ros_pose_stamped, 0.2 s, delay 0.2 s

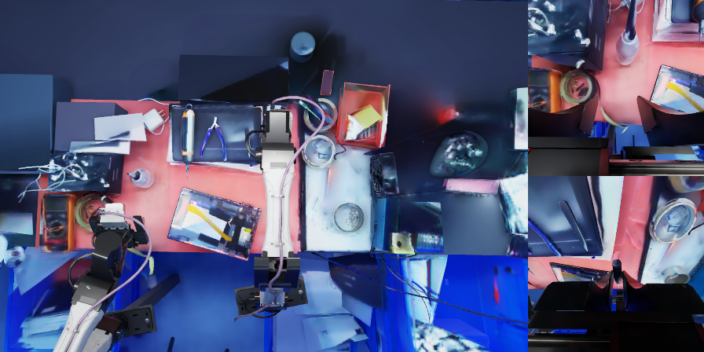R 378 -302 136, 18 -3 -98, -25 -97 -1, 18. L 297 124 109, 75 -9 -66, -16 -99 -5, 79. Camera 269 -254 1273, 7 -1 -100, -18 -98 0
right_pose: {position: {x: 0.3781, y: -0.3022, z: 0.1359}, orientation: {x: 0.988, y: -0.125, z: 0.090, w: 0.004}}
right_gripper: {position: 0.0176}
left_pose: {position: {x: 0.2973, y: 0.1236, z: 0.1091}, orientation: {x: 0.906, y: -0.083, z: 0.414, w: 0.012}}
left_gripper: {position: 0.0787}

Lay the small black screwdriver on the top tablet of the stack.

right_pose: {position: {x: 0.4596, y: -0.2300, z: 0.1550}, orientation: {x: 0.984, y: -0.112, z: 0.135, w: 0.017}}
right_gripper: {position: 0.0000}
left_pose: {position: {x: 0.3500, y: 0.0912, z: 0.0680}, orientation: {x: 0.815, y: -0.043, z: 0.578, w: 0.028}}
left_gripper: {position: 0.0780}
